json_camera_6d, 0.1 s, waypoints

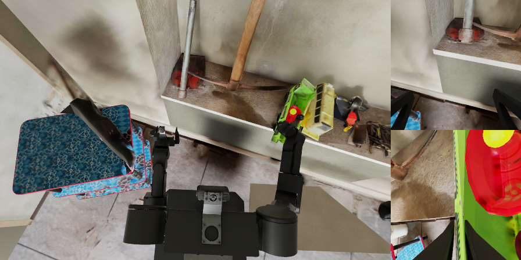R 476 -29 1159, -10 -37 92, 79 54 30, 13. L -150 -6 1089, 8 -73 68, 100 5 -5, 99. Camera 1170, 1 -37 -93
{"right": {"position": [0.476, -0.029, 1.159], "rotation": [0.605, -0.761, -0.234, 0.790, 0.535, 0.300], "gripper": 0.013}, "left": {"position": [-0.150, -0.006, 1.089], "rotation": [-0.003, -0.684, -0.730, 0.997, 0.053, -0.054], "gripper": 0.099}}

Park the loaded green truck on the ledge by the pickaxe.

{"right": {"position": [0.473, -0.033, 1.153], "rotation": [0.608, -0.752, -0.256, 0.788, 0.532, 0.310], "gripper": 0.000}, "left": {"position": [-0.150, -0.006, 1.089], "rotation": [-0.003, -0.684, -0.729, 0.997, 0.053, -0.054], "gripper": 0.099}}
